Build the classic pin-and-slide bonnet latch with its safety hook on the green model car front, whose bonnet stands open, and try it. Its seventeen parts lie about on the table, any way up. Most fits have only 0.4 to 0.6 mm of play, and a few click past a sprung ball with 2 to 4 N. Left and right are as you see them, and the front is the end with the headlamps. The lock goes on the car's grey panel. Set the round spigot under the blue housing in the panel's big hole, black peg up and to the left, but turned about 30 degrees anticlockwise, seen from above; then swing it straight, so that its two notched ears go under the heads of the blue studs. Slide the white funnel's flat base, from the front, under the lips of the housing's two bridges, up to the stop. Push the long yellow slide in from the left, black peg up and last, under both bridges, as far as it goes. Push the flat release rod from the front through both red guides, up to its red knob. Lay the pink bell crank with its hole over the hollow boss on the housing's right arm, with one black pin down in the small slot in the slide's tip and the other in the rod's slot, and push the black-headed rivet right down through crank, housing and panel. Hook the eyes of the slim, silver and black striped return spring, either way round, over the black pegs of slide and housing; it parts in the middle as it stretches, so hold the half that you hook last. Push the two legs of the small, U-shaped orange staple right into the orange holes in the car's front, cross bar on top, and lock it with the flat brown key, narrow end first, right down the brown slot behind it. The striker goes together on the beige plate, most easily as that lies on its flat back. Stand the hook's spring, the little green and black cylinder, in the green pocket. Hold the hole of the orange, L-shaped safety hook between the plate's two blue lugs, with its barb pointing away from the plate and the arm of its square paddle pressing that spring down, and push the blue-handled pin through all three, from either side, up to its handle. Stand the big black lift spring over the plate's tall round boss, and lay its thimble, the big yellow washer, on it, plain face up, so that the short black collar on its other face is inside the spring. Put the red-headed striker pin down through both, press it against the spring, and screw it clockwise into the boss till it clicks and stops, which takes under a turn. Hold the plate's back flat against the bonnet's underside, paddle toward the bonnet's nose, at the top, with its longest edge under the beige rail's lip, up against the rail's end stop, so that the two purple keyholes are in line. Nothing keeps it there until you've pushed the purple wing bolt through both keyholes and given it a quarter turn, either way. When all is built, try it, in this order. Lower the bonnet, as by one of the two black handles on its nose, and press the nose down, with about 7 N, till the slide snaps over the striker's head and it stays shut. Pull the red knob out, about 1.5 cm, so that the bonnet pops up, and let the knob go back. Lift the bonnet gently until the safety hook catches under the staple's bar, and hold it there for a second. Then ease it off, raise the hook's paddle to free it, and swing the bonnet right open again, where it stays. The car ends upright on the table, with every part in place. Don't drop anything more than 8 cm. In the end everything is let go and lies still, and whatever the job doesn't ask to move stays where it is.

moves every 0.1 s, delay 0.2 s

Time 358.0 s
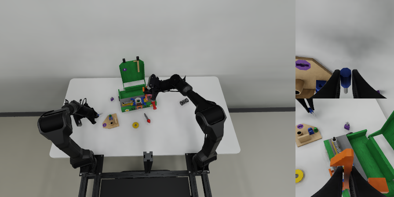C560 R493693374425565515516496599007 L417733355526595518453496588012

R436520481500485507493 L512512487499512498490
R436520480500485507493 L514516491499507498490
R437520480499485507493 L510511496
R437520479499485507493 L506505499
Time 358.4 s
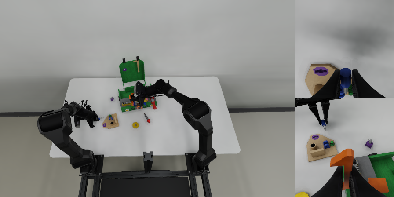C560 R472702367420560500499497600007 L419735350531594511469499595012

R437520477498485507493 L503501499
R437520476498484507493 L502499498
R446523477498485506493 L502499498
R455526480498488505493 L502499498
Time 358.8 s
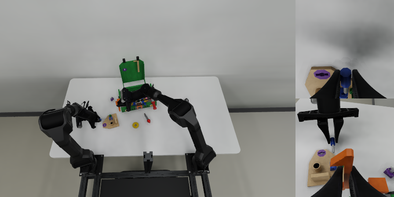C560 R451710361417554487483497599007 L420738350531594511470499595012

R473526486498492503493 L502499498
R487524492498496502493 L501499499
R496513496498498502493
R499503498
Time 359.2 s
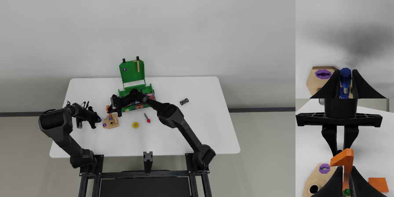C560 R437721355417551477471497596007 L421738349532594511470499595012

R499496499
R500495499
R500495499
R500495500
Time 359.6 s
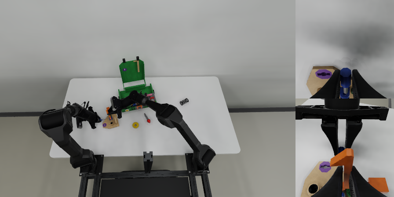C560 R436724355417551476471498596007 L421738349532594511470499595012

R500496499
R500497500
R501498500
hold
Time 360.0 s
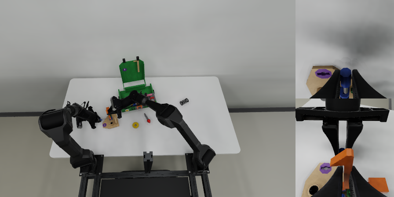C560 R436723354417550475470498595007 L421738349532594511470499595012

hold
hold
hold
hold
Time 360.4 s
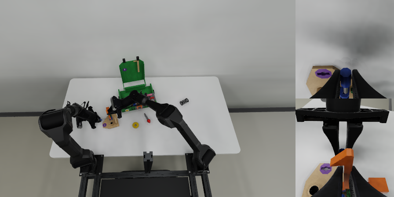C560 R436723354417549475470498595007 L421738349532594511470499595012

hold
R500501500
R501502501
R501503501
R501504501
R501505501499501500493
R501506500
R501506500
R501506500
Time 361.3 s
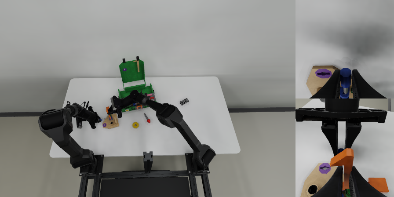C560 R436723355416549475470497595007 L421738349532594511470499595012

R500505501
R500505501
R500505500
R500505500
R500505501
R500505501
R500503501
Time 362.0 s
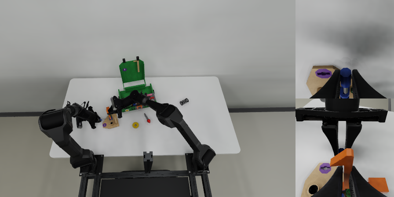C560 R436723355416549475470498595007 L421738349532594511470499595012

hold
hold
hold
hold
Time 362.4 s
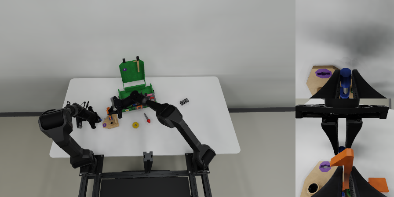C560 R437725355416549475471498596007 L421738349532594511470499595012

R500499499
R499498499
R499498499
R499498498
R499498498
R499498498
R499498498
R500499499
R500499499
hold
hold
R500498500
R500498500
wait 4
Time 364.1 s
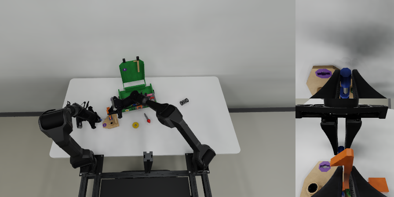C560 R436725355416549475471498596007 L421738349532594511470499595012

hold
R499501499
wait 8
R500501500
R500502500
R500503500
R500504500
R500504500
R500505500
R500508500
R501511500
R501513500
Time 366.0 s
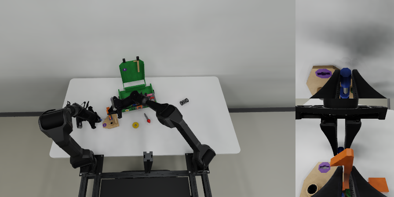C560 R436724355416549476471498596007 L421738349532594511470499595012

R501514500
R501514500
R501515500
R501515500
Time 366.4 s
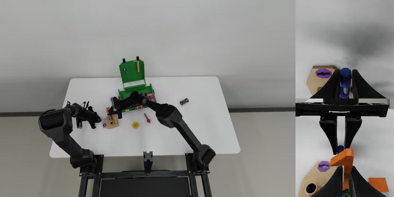C560 R436726355416548476471498596007 L421738349532594511470499595012

R502514500
R502514500
R502514500
R502514500
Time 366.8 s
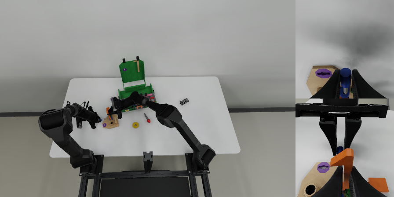C560 R436726355415547476471498596007 L421738349532594511470499595012

R502514500
R502513500
R502513500
R502512500
R502512499
R503511499
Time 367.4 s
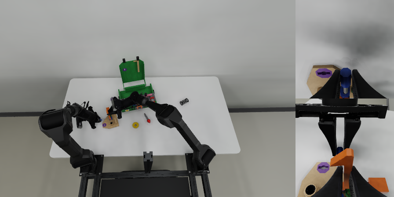C560 R436726355415547476471498596007 L421738349532594511470499595012

R503510498
R503510498
R503510498
R503510498
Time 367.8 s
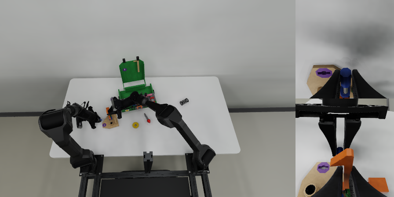C560 R435726355415547476471497596007 L421738349532594511470499595012

R502510498
R502510498
R502509498
R503509499
R503509499
R502509499
R502507498
R502505498
R501503499
R501501499
R501499499500499498493
R501496499
R502497499
R504497500
R503497499
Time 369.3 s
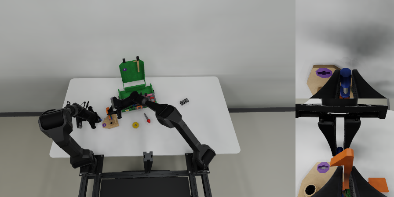C560 R435726355415547476471498596007 L421738349532594511470499595012

R502498497
R501498497
R500498497
R500499499
R501498500
R501498501
R502498502
R503498501
R503497500
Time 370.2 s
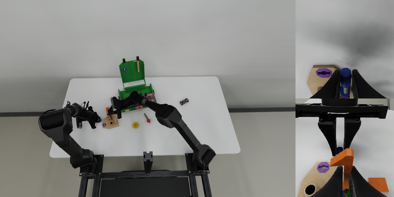C560 R435726355416548475471498596007 L421738349532594511470499595012

R503497498
R503498497
R502499497
R501500498
R501503498
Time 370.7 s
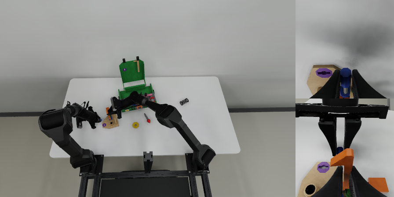C560 R435726355416548475471497596007 L421738349532594511470499595012

R501505499
R501508500
R501510500
R501510499
R502510499
R502509499
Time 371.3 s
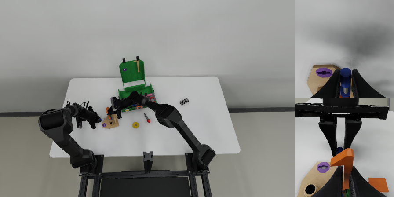C560 R435726355415547475470497595007 L421738349532594511470499595012

R502509499
R502509499
R502509499
R502509498
R502509498
R502509499
R502509499
R502509499
R502509499
R502509499
R502506499
R501502499
R501499499499500499493
R500496500499500500493
R500493500
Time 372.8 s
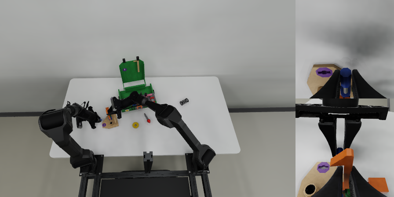C560 R435726355415547475470497595007 L421738349532594511470499595012

R499490500500500501493
R500491500
R501491500500500499493
R501492499
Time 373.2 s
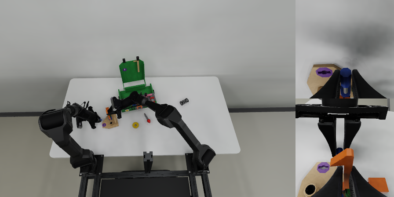C560 R435726355415547475471497596007 L421738349532594511470499595012

R502491499500500498493
R502491499
R502491499
R501491499
R501491499
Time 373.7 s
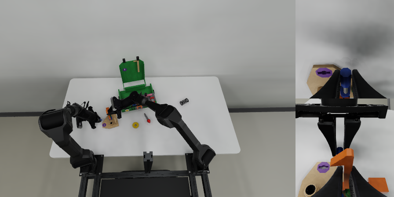C560 R435726355416548475471498596007 L421738349532594511470499595012

R501492500
R500492500
R499493500
R499493499
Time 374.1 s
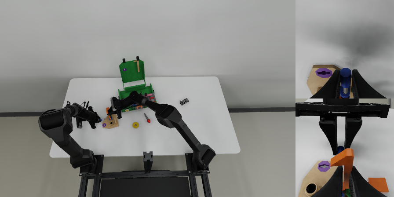C560 R436726355417550475470498595007 L421738349532594511470499595012

R498490501
R497490501
R497490501
R497490501
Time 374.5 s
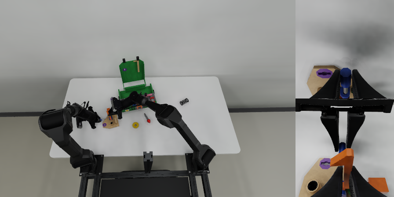C560 R436727354418551475470498595007 L421738349532594511470499595012

R498491501
R498493501
R498495500
R499497500
hold
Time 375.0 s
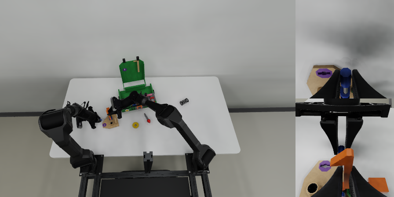C560 R436725355417550475470498595007 L421738349532594511470499595012

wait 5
R501500501
R502500501
R502500501500501500493
R502500501
R502502501
R503505501
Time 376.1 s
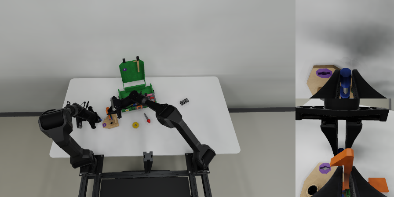C560 R436724355416549475470498595007 L421738349532594511470499595012

R503506501
R503506501
R502505501
R501503502
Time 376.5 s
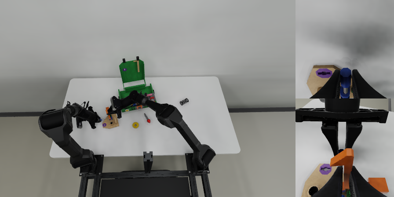C560 R436724354416549475470498595007 L421738349532594511470499595012

R501501503
R500500502
hold
hold
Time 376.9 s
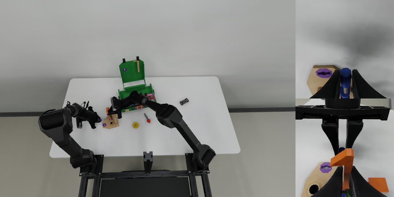C560 R436724354417549475470498595007 L421738349532594511470499595012

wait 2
R500501500
R500502501
R500502500
R500503500
R500504500
R500505500
R500505500
R501506500
R501509500
R500511500
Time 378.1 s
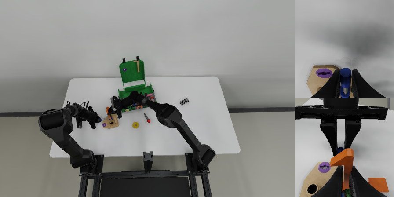C560 R436724355416549476471497596007 L421738349532594511470499595012

R500514499
R501516499
R500516499
R501516499
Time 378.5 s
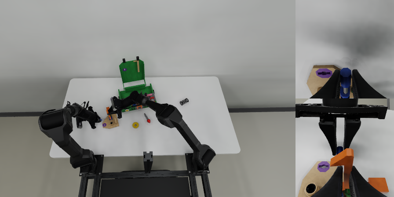C560 R436725355416549476471497596007 L421738349532594511470499595012

R501514498
R500511498
R500509499
R501509498
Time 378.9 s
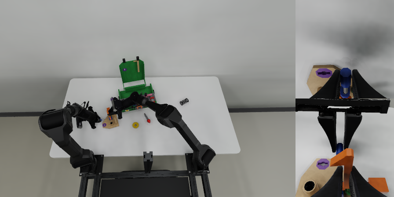C560 R436727355416549476471497596007 L421738349532594511470499595012

R500508498
R500508498
R500507498
R500504499
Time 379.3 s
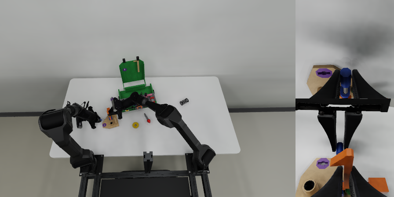C560 R436728355416549476471497596007 L421738349532594511470499595012

R500502499
R500502499
R500502499
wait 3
R500502500
R500503499
R500503499
hold
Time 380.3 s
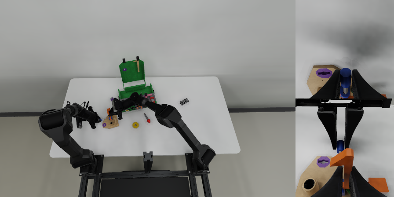C560 R436730355416549476471498596007 L421738349532594511470499595012

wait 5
R501500500 L503502501
R501498499 L506504502
R501498499 L508505503499500501490
L508506503
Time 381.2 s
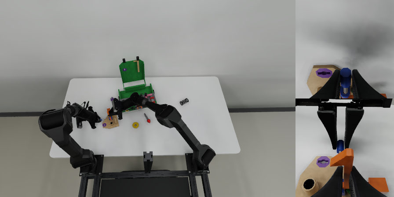C560 R436730355416549476471498596007 L421738349532594511470499595012

L506506502
R501498500 L505506503
L505507503
L505506503
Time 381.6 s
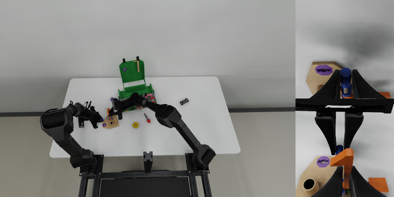C560 R436730355416549476471498596007 L424738350532594510471499596012

L503505503
L501504502
L500503502
L500503502
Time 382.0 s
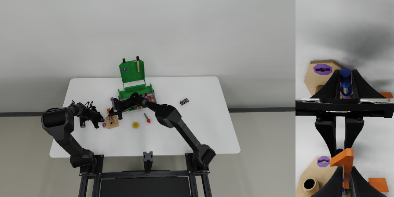C560 R436730355416549476471498596007 L425739350531594510471499596012

L500503501
L500503501
hold
hold
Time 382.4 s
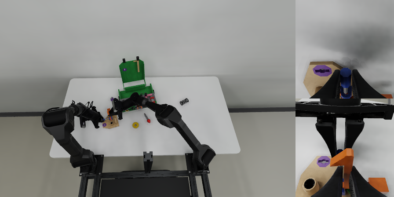C560 R436730355416549476471498596007 L425740350531595510471499596012

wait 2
L501500501
hold
L502500501
L502499502
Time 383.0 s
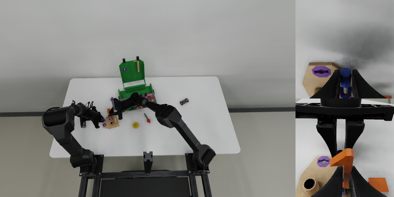C560 R436730355416549476471498596007 L425740350531595510470500596012

L503499502500499501490
L503499502
L504499503
L505499503
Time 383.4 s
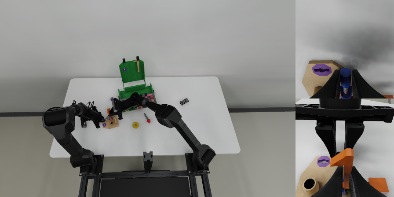C560 R436730355416549476471498596007 L426740351531595510469500595012

L507499504
L508499504
L509499504
L508499503
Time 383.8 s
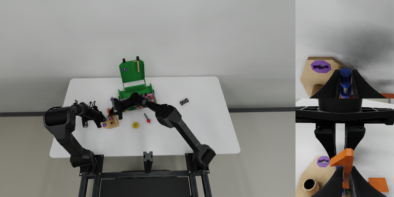C560 R436730355416549476471498596007 L428740351530595510468500595012

L510500503
L509500503
L510500503
L511500503
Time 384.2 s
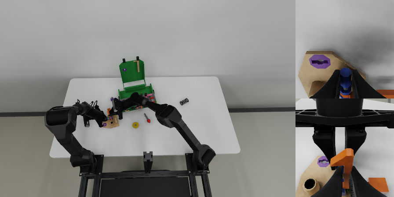C560 R437730355416549476471498596007 L430740352530595511468499595012

R498500498 L509500502
R497500497 L508500500
R497499496 L507500499
R497499496 L507500499
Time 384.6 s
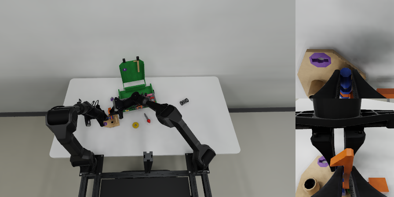C560 R437730356416549476472498596007 L431740353529595512468498595012

R497500496 L507500499
R497500496 L507500499
R497500497 L507500499
R497500496 L507500499
R498499497 L507500499
R498500497 L507500499
R498500497 L507500499
R498500497 L507500499
R498500497 L507500499
R498500497 L507500499
R498500497 L507500499
R498500497 L507500499
R498500497 L507500499
R498500497 L507500499
R498500497 L508500500499503498490
R498500497 L509500501499503498490
R498500497 L510500502499504498490
R498500497 L512500503499504498490
R498500497 L512499504499504498490
R498500497 L513499505499504498490
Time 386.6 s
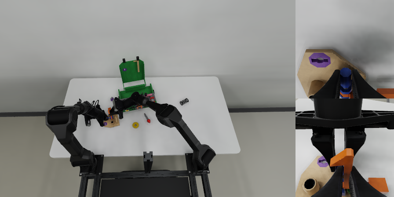C560 R437730356416549477472498596007 L431740354529595511469498595012

R498500497 L513499504499503498490
R498500496 L513500503499503498490
R498500495 L513500502499502498490
R498500495 L512499502
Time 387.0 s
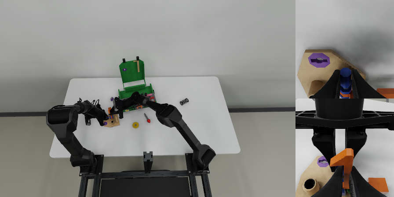C560 R438730357416549477472498596007 L431740354529595511470498595012

R497500495 L512499501
R497500495 L512500501499502498490
R497500494 L512500501499502498490
R497500494 L512499501499502498490
R498500494 L512499501499502498490
R497500494 L512500501499502498490
R497500494 L512499501499502498490
R497500495 L512499501499502498490
R497500494 L512500501499502498490
R497500494 L513499502499502498490
R498500494 L514499503500503498490
R497500494 L515499504500503498490
R497500494 L515500505499503498490
R498500494 L514499504499502498490
R497500494 L513499503
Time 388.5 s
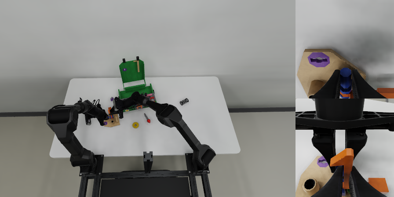C560 R438730357416550477473497596007 L432740355529595510471498596012

R497500494 L511499503
R497500494 L510499502
R498500494 L509499502
R497500494 L508499502
